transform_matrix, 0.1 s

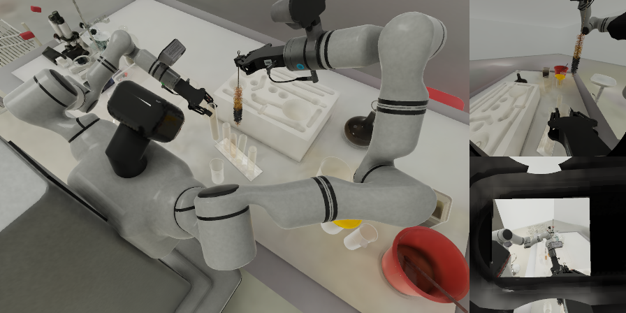R 304 -49 550, 7 86 -50, 100 -8 1, 3. L 342 92 279, 17 -85 -50, -98 -20 0, 30. Camera -94 -313 902, 44 31 -84, 57 -82 0
right matrix: 0.034 0.997 0.070 0.304 0.496 -0.077 0.865 -0.049 0.868 0.005 -0.497 0.550; gripper: 0.003
left matrix: 0.102 -0.980 0.171 0.342 -0.494 -0.199 -0.846 0.092 0.863 0.001 -0.505 0.279; gripper: 0.030

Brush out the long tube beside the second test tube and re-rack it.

right matrix: 0.034 0.997 0.069 0.304 0.496 -0.077 0.865 -0.049 0.867 0.005 -0.497 0.550; gripper: 0.000
left matrix: 0.111 -0.978 0.175 0.358 -0.492 -0.207 -0.845 0.103 0.863 0.008 -0.505 0.269; gripper: 0.019
